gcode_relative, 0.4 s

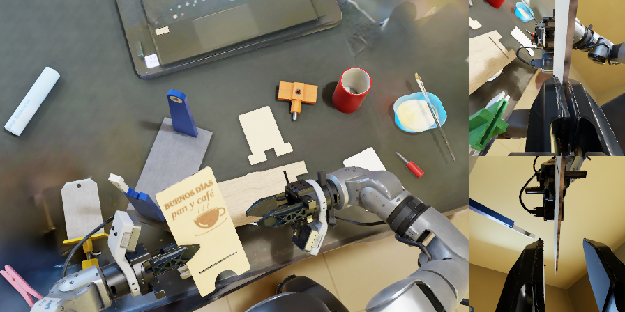R 214 -73 175, 15 96 25, -66 -9 74, 30. L 219 37 195, -7 -98 -20, -67 -10 74, 3. Camera 96 35 979, 26 -15 -95, -49 -87 0

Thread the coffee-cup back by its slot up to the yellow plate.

T1 G91 G1 X4.8 Y24.8 Z6.6 A0.5 B0.2 C-0.6 S31.1
T2 G91 G1 X0.0 Y0.0 Z0.0 A0.0 B0.0 C0.0 S0.0
